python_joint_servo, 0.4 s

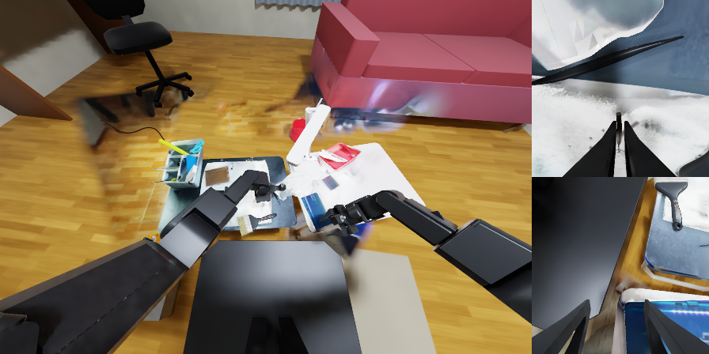R joints -11 45 41 -89 14 69 -10, 335 -206 109, -20 61 -76, 95 30 -1, 53. L joints 25 -2 -37 51 -6 -49 -61, 491 42 15, 0 0 -100, -99 -16 0, 8. Torso joints 220. Base. Camera 218 26 698, 50 0 -87, 0 -100 0
right.servo_j([-0.197, 0.785, 0.719, -1.558, 0.252, 1.202, -0.171])
right.gripper.move(0.053)
left.servo_j([0.437, -0.028, -0.649, 0.896, -0.096, -0.848, -1.069])
left.gripper.move(0.008)
torso.move(0.220)
base.move(0.000, 0.000, 0.000)

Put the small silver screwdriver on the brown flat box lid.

left.servo_j([0.439, -0.028, -0.649, 0.895, -0.095, -0.851, -1.090])
left.gripper.move(0.001)
